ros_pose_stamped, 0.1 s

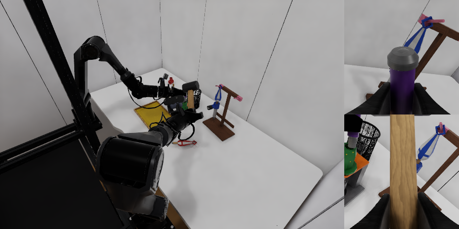R 313 -122 221, 86 40 -30, 50 -74 45, 22. L 408 30 187, 83 -55 -11, -46 -76 46, 17. Camera -83 -512 696, 46 59 -67, 79 -61 0
right_pose: {position: {x: 0.3131, y: -0.1217, z: 0.2210}, orientation: {x: 0.723, y: 0.361, z: 0.589, w: 0.017}}
right_gripper: {position: 0.0219}
left_pose: {position: {x: 0.4084, y: 0.0304, z: 0.1866}, orientation: {x: 0.742, y: -0.043, z: 0.576, w: 0.341}}
left_gripper: {position: 0.0167}

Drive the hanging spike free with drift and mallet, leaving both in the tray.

right_gripper: {position: 0.0000}
left_pose: {position: {x: 0.4076, y: 0.0324, z: 0.1806}, orientation: {x: 0.747, y: -0.042, z: 0.573, w: 0.335}}
left_gripper: {position: 0.0000}
